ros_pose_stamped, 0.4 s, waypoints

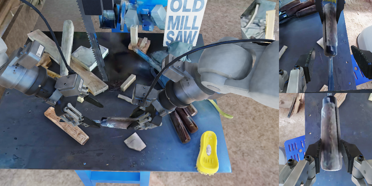R 486 115 153, 3 59 -80, 100 -7 -1, 31. L 489 198 183, -1 -64 -76, -100 1 1, 56. Camera 177 88 710, 59 1 -81, 1 -100 0
right_pose: {position: {x: 0.4865, y: 0.1153, z: 0.1534}, orientation: {x: -0.695, y: -0.647, z: -0.226, w: 0.217}}
right_gripper: {position: 0.0306}
left_pose: {position: {x: 0.4890, y: 0.1985, z: 0.1832}, orientation: {x: 0.660, y: -0.668, z: 0.239, w: 0.247}}
left_gripper: {position: 0.0562}

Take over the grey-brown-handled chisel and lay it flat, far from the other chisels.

right_pose: {position: {x: 0.4866, y: 0.1232, z: 0.1523}, orientation: {x: -0.683, y: -0.660, z: -0.222, w: 0.220}}
right_gripper: {position: 0.0000}
left_pose: {position: {x: 0.4869, y: 0.1909, z: 0.1650}, orientation: {x: 0.660, y: -0.669, z: 0.236, w: 0.248}}
left_gripper: {position: 0.0559}
